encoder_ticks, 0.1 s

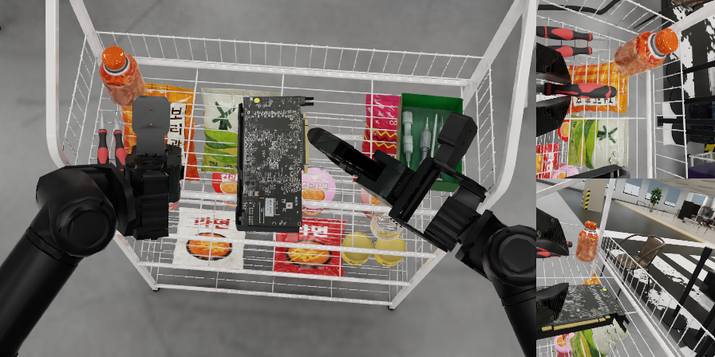R joints -20 -30 28 -91 -109 35 -20, 557 -28 149, 57 72 -40, 1 -49 -87, 34. L joints -24 33 -29 -103 86 54 69, 546 226 86, 62 16 -77, 10 -99 -13, 14. Camera 138 14 1090, 35 3 -94, 8 -100 0
1819,1705,2362,1013,804,2448,1823,34,1776,2428,1713,881,3022,2659,2835,14

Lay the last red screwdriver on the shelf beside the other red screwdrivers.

1818,1703,2360,1011,802,2448,1818,35,1751,2433,1679,903,2981,2688,2873,0
